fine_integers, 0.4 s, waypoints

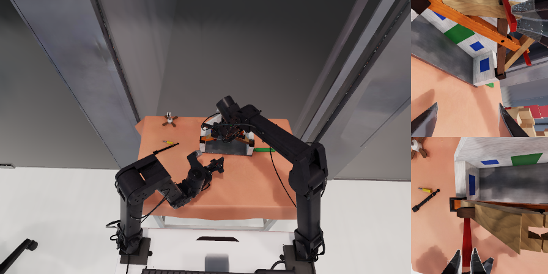R 385 8 176, 26 35 -90, -6 -93 -37, 8. L 312 0 101, 80 -52 -30, -5 -56 83, 59. Camera -172 36 991, 57 2 -82, 3 -100 0
38455,813,17579,-27425,1584,-3514,833,31174,-8,10142,19550,4712,10067,5859

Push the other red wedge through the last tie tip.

38740,952,17304,-27430,1510,-3446,0,31180,-10,10126,19539,4717,10067,5946
